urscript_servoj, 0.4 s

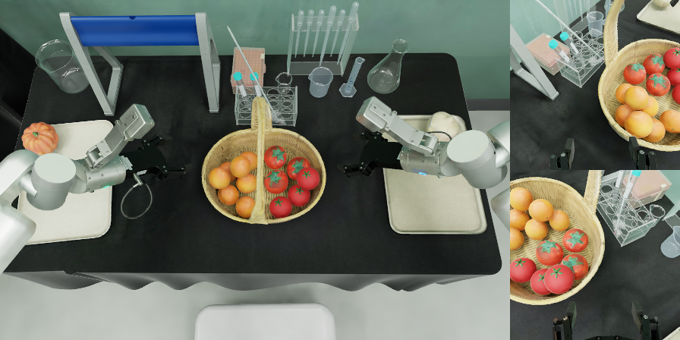R joints 47 65 -55 -101 41 36 39, 467 -182 141, 37 57 -74, 88 -46 8, 70. L joints -31 66 43 -108 -47 32 -27, 454 187 145, 47 -60 -64, -79 -62 0, 70. Camera 153 -1 857, 35 3 -93, 3 -100 -2
servoj([0.8259, 1.1394, -0.9594, -1.7582, 0.7117, 0.6284, 0.6783]) # right
rq_move(4) # right
servoj([-0.5430, 1.1579, 0.7439, -1.8783, -0.8178, 0.5501, -0.4784]) # left
rq_move(4) # left

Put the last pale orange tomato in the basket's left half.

halt
